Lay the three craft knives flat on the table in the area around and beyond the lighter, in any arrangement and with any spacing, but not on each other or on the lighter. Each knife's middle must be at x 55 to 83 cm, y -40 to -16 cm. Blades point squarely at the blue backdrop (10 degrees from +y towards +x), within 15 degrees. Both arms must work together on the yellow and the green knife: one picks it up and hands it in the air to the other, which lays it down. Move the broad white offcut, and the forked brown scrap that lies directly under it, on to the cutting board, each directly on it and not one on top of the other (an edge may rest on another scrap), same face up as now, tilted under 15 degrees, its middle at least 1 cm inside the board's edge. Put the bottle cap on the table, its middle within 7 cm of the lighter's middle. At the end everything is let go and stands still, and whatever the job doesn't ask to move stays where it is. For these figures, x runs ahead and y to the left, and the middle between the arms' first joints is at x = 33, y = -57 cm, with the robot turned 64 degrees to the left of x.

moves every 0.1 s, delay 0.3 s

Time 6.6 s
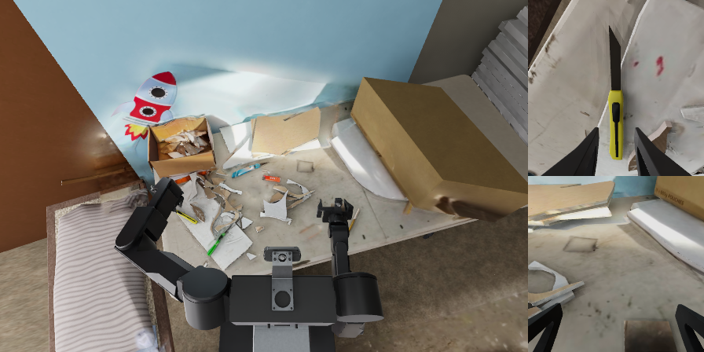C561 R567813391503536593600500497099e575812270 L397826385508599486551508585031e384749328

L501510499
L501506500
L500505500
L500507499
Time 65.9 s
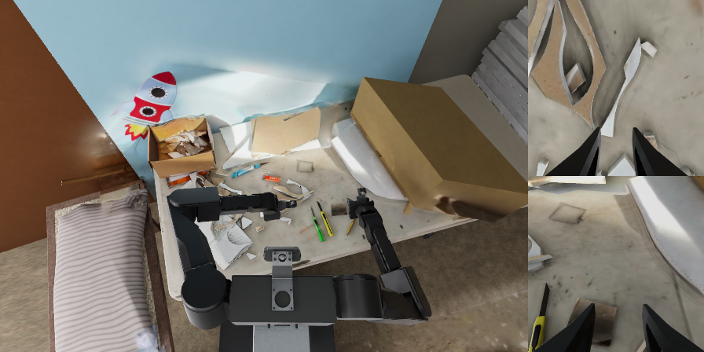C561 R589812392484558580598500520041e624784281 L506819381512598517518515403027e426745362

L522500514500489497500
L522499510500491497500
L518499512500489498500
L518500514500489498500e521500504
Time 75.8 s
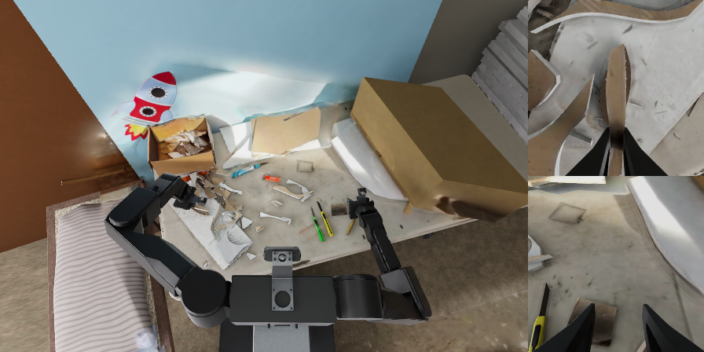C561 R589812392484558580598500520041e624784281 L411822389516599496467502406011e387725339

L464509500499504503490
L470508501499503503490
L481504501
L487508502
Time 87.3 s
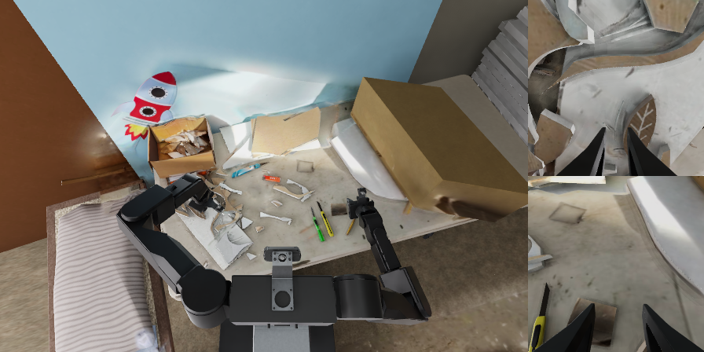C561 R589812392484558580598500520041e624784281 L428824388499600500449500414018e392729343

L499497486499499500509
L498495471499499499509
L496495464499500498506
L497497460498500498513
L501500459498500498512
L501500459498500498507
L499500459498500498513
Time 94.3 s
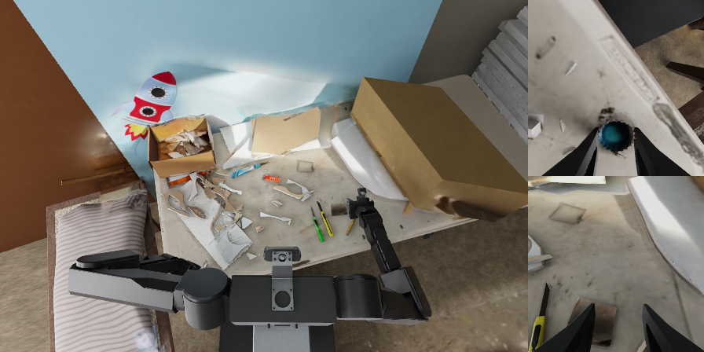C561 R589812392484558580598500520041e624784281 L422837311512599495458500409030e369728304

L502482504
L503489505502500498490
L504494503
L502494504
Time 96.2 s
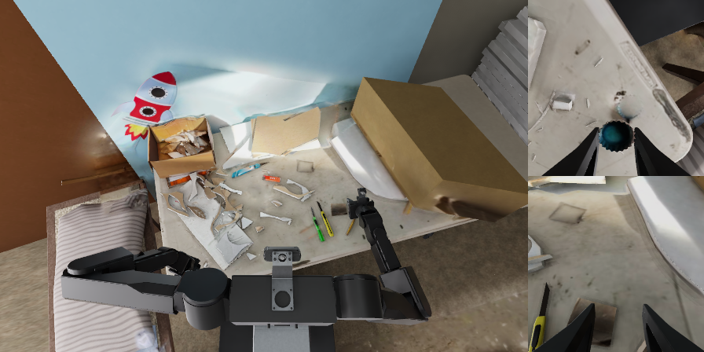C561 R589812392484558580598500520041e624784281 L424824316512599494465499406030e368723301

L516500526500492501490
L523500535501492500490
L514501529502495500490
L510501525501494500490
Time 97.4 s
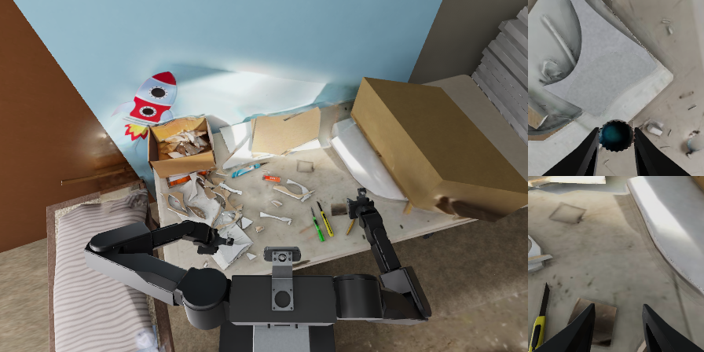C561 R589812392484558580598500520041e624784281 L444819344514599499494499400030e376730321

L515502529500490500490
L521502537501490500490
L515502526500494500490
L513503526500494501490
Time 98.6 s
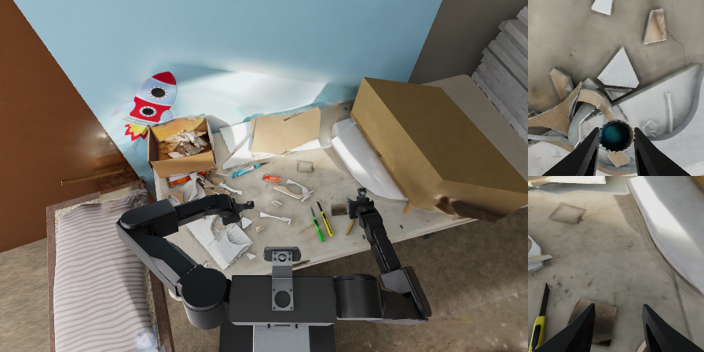C561 R589812392484558580598500520041e624784281 L464818375514599506526502404030e392737342

L513511525498490501490
L522512533499489500490
L518509519499493499490
L512511521499493501490
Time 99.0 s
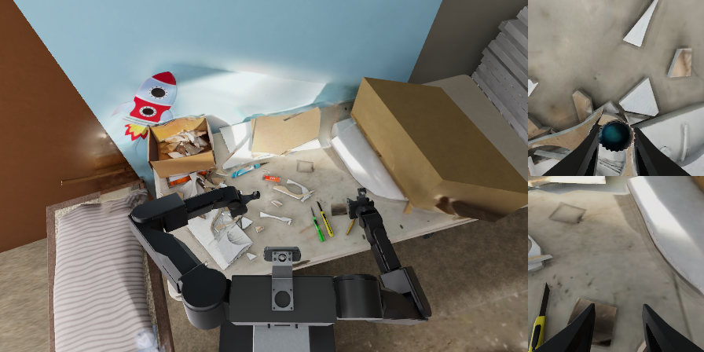C561 R589812392484558580598500520041e624784281 L470819385514599508536502407030e399740348

L513513524498490501490
L522514531499489500490
L518511519499494500490
L513513519498492500490
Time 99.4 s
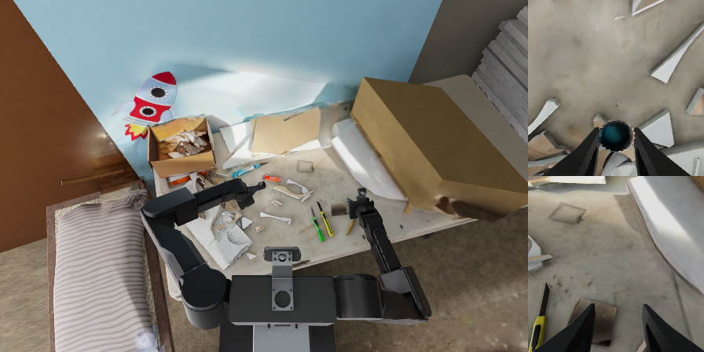C561 R589812392484558580598500520041e624784281 L477821395514599510546502411030e407742353

L513514525498489500490
L520515531499489500490
L518512518498493500490
L513513519498492500490
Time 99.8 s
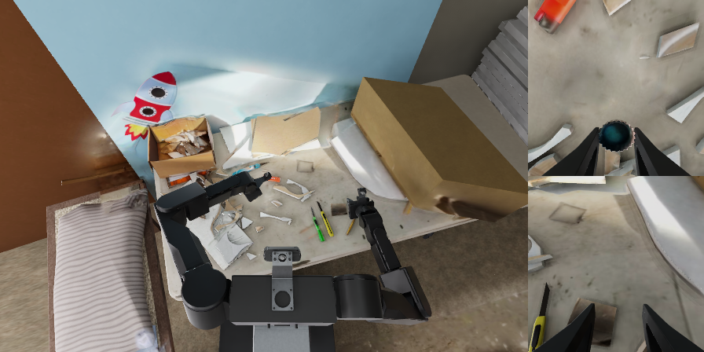C561 R589812392484558580598500520041e624784281 L483822404513598511556502417030e417745358

L512515524498490501490
L515516526499489501490
L517513518499492500490
L508518510498494500490
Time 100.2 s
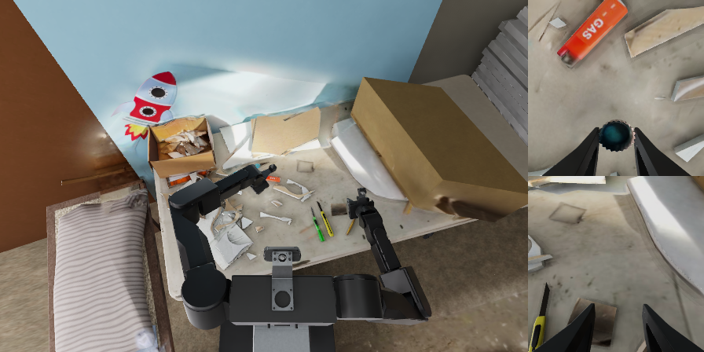C561 R589812392484558580598500520041e624784281 L489825414512599512564502423030e427747362

L501522506498495500490
L499524502498496501490
L503521499
L505517499
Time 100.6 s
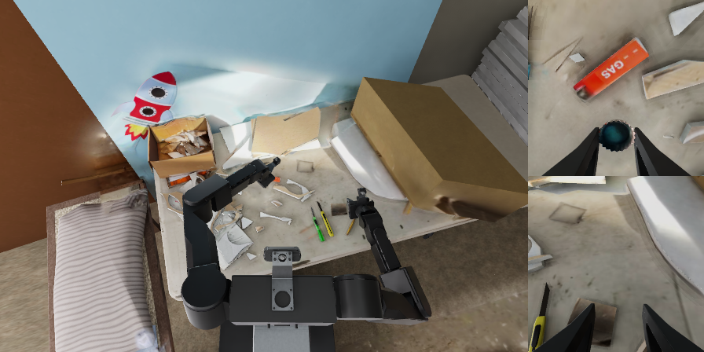C561 R589812392484558580598500520041e624784281 L494828421512598514569502428030e436749364

L503516499
L501516499
L500515498
L501515496
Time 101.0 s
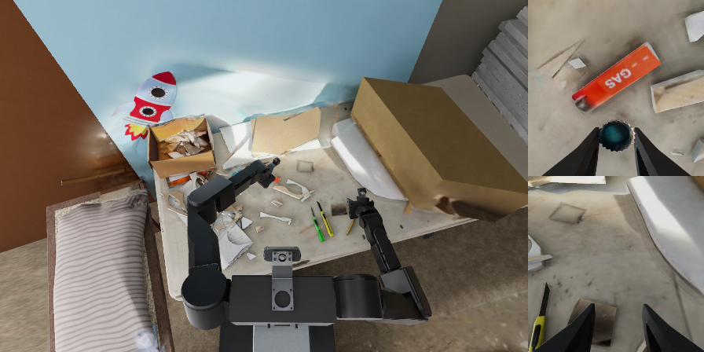C561 R589812392484558580598500520041e624784281 L496831422512598514570502429030e440751365

L501515495
L501514495
L501511495
L501509496
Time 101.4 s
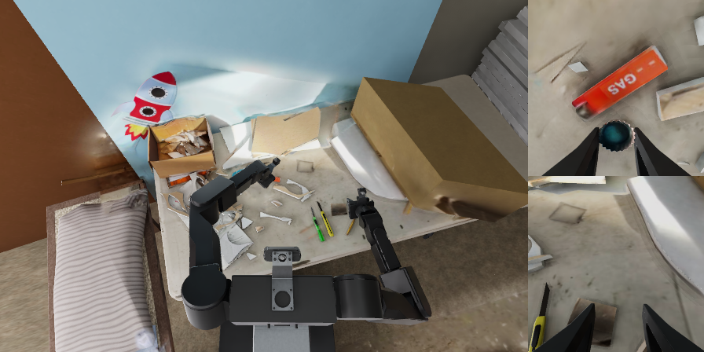C561 R589812392484558580598500520041e624784281 L495833422512598514571501429030e441751365

L501509495
L501509496
L501509495
L501507496
L501503498
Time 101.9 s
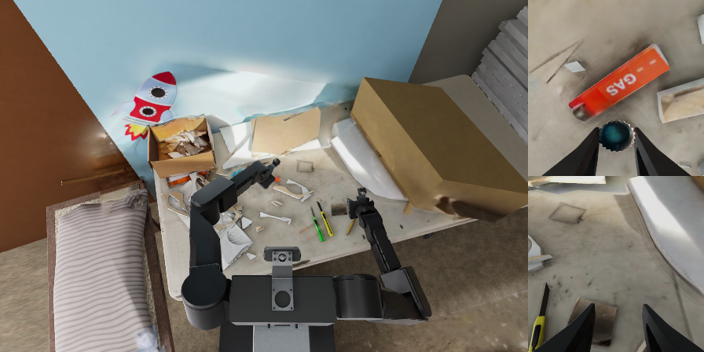C561 R589812392484558580598500520041e624784281 L495835422512598514571501429030e442752364

hold
hold
hold
hold
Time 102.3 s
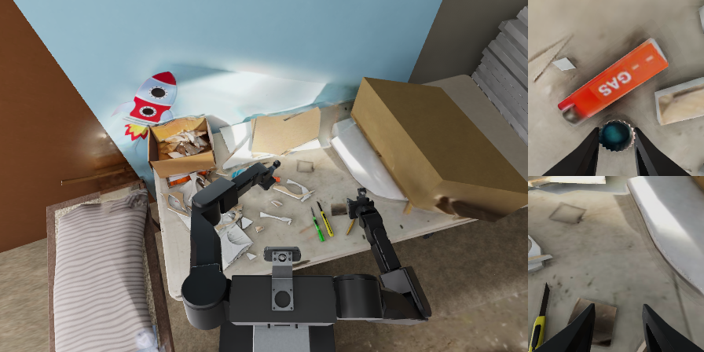C561 R589812392484558580598500520041e624784281 L496836421511599513571501429030e442753364

L499500500500499500514
L500500500500499500513
L500500500500500499510
hold
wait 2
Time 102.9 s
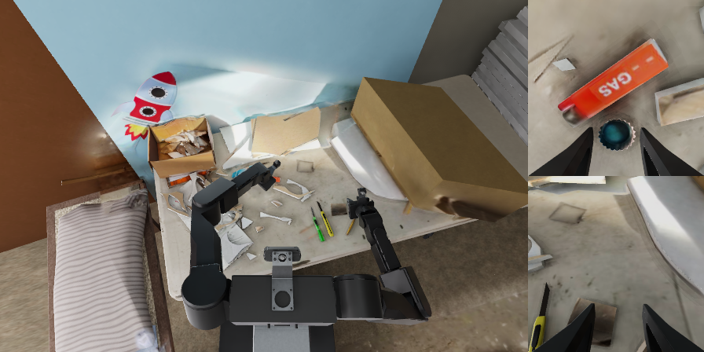C561 R589812392484558580598500520041e624784281 L496836421511599513571501429041e442753364

hold
L500489502
L501477504
L501462506
L502450508
L492460517506503494534
L483477524509506490534
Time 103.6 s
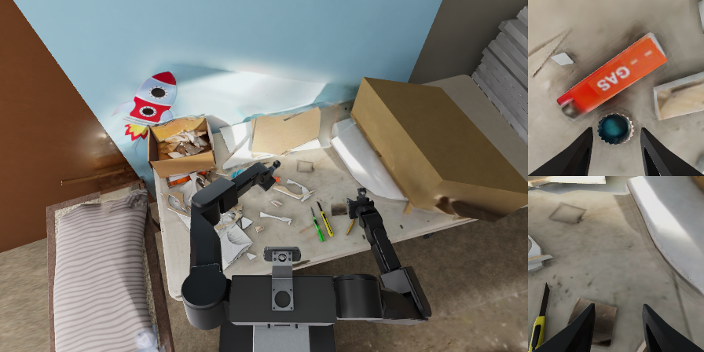C561 R589812392484558580598500520041e624784281 L495833420510599511571501430041e440751364

L477491518506502495521
L473493522506500495521
L475490526509503492518
L474492523506500495511
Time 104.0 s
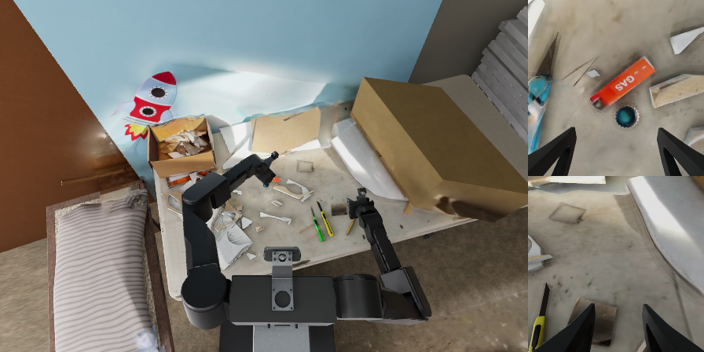C561 R589812392484558580598500520041e624784281 L492822426520597517567499426074e434746365

L469492523505499496500
L477489523507501494500
L477488523507500496500
L477489520505499498500
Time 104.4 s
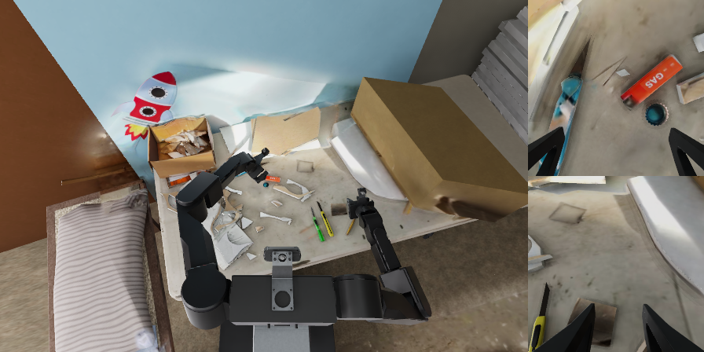C561 R589812392484558580598500520041e624784281 L486822432532592523563498422091e430746364

L485496513503499499500
L492501509
L496504505
L499505503
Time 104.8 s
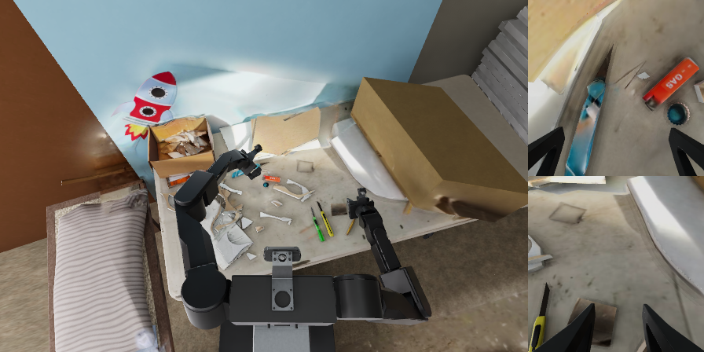C561 R589812392484558580598500520041e624784281 L480821438537589528562499421091e429745364

L502506502
L502508500
L500510500
L500508500
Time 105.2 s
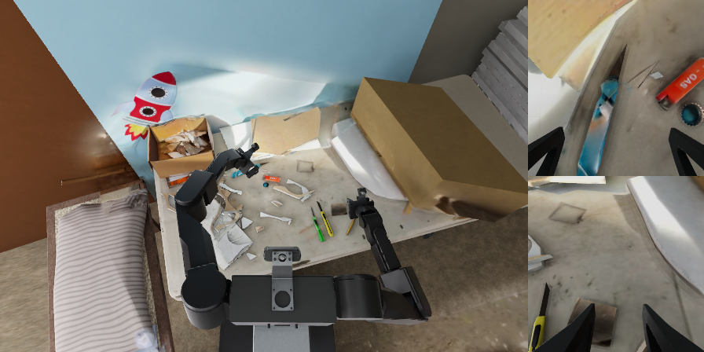C561 R589812392484558580598500520041e624784281 L479821440537588530562500422091e430745364

L500505500
hold
hold
hold
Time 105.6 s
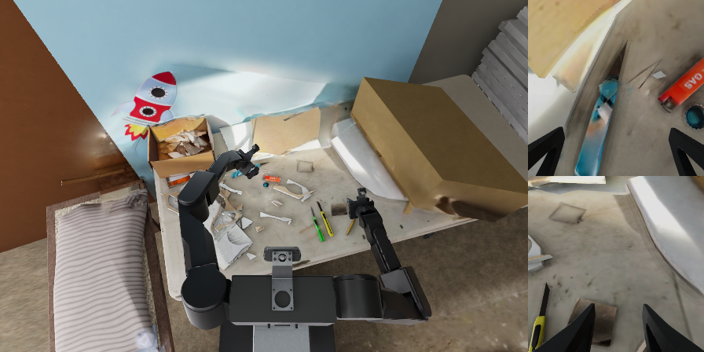C561 R589812392484558580598500520041e624784281 L479824439537588530562500422091e432746364

L500510499
L500517498
L499520497
L498516498
L498511500
L498509500
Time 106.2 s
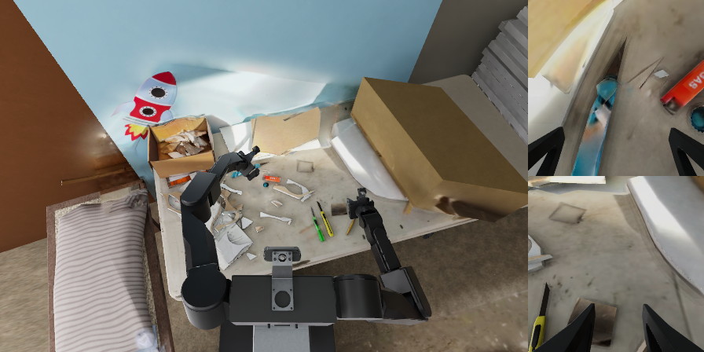C561 R589812392484558580598500520041e624784281 L480829439537588529562500421091e434748364

L499509499
L500508499
L500507500
L500506500
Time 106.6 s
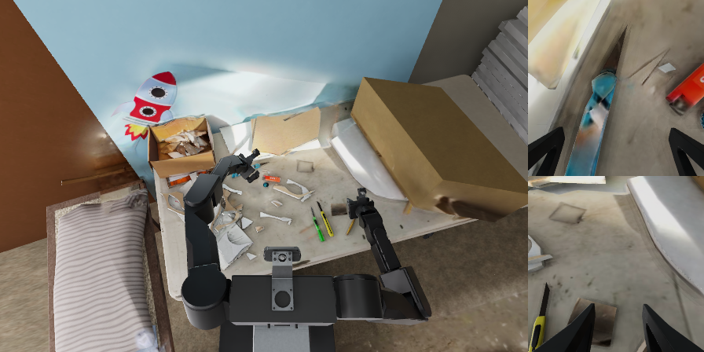C561 R589812392484558580598500520041e624784281 L479833439537588530562501422091e437750364

L499506500
L499506500
L499504500
hold
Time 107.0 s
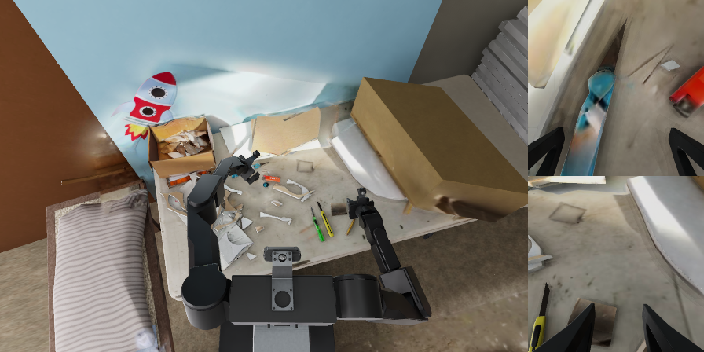C561 R589812392484558580598500520041e624784281 L479835439537588530562501422091e439751364

hold
hold
hold
hold
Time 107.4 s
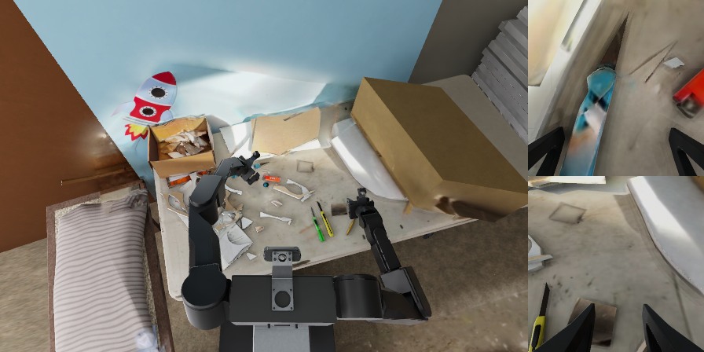C561 R589812392484558580598500520041e624784281 L479836439536588530562501422091e440751364

hold
L501500500500500500460
L500500500500500500460
L500500500500500500460
L500500500500500500460
L500500500500500500469
L500500500500500500484
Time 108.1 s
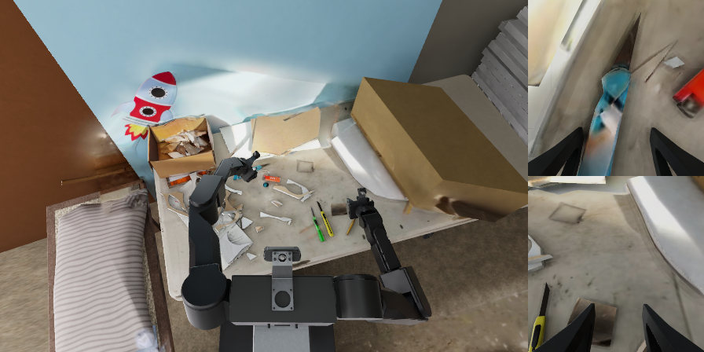C561 R589812392484558580598500520041e624784281 L479836439536588530562501422042e440751364

L500499500500500500488
L500499500500500500488
L500499500500500500488
hold
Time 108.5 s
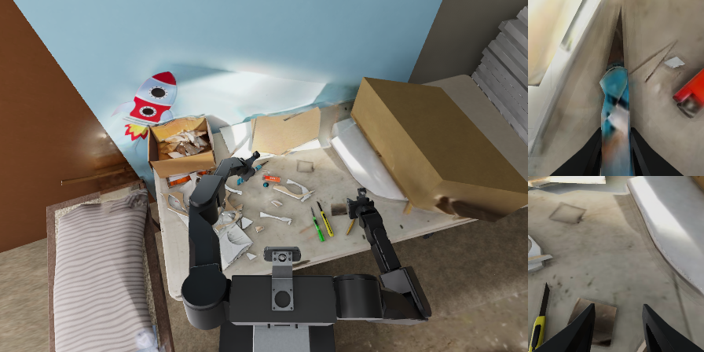C561 R589812392484558580598500520041e624784281 L479836439536588530562501422023e440751364

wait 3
L500495500
L500491500
L502485499
L501481499
L502482501
L504486503
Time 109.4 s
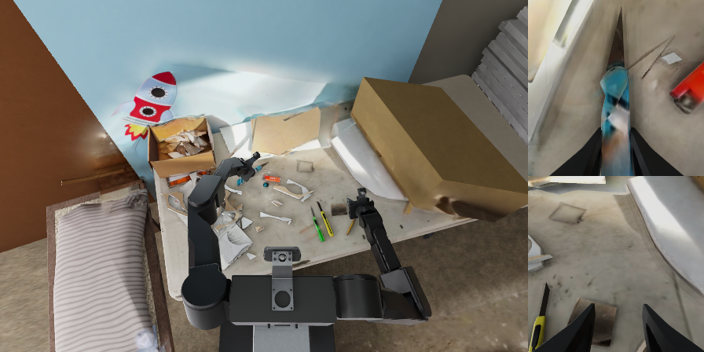C561 R589812392484558580598500520041e624784281 L478836437534590528562501421023e438751364

L504492504
L503494503
L502494504
L501494503
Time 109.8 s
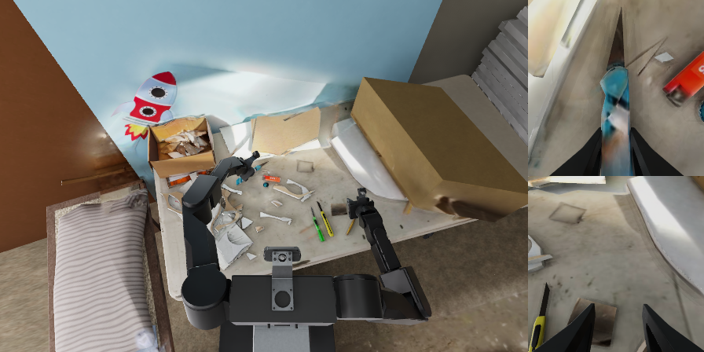C561 R589812392484558580598500520041e624784281 L478833436535589528561501421023e434750364

L501494503
L502495502
L501498501
hold
hold
